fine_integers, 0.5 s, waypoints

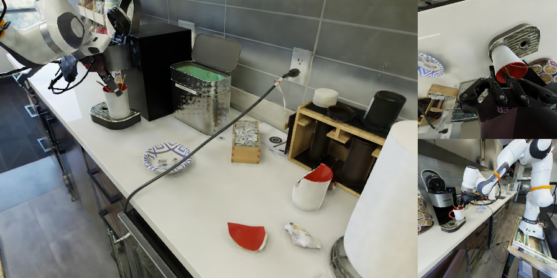R 564 334 158, 43 3 -90, 13 99 9, 32. Camera 246 -586 547, 53 65 -54, 78 -62 1
56415,33389,15809,2080,26942,885,3234

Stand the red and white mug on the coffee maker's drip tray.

49803,30971,23017,1944,27084,691,3237
